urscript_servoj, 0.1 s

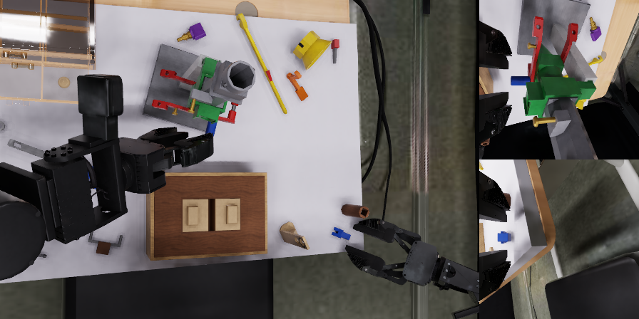R joints 76 -44 -36 -120 164 12 -49, 156 -319 42, 31 66 -69, -91 42 -1, 36. L joints 45 117 21 -140 142 -2 6, 352 61 190, 33 -71 -63, -19 -70 69, 30. Camera 292 202 876, 4 -30 -95, -1 -95 30
servoj([1.3283, -0.7632, -0.6327, -2.0966, 2.8650, 0.2149, -0.8613]) # right
rq_move(142) # right
servoj([0.7879, 2.0444, 0.3697, -2.4405, 2.4715, -0.0352, 0.1124]) # left
rq_move(163) # left

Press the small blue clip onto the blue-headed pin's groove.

servoj([1.3180, -0.7725, -0.6103, -2.0981, 2.8730, 0.2030, -0.8473]) # right
rq_move(147) # right
rq_move(164) # left
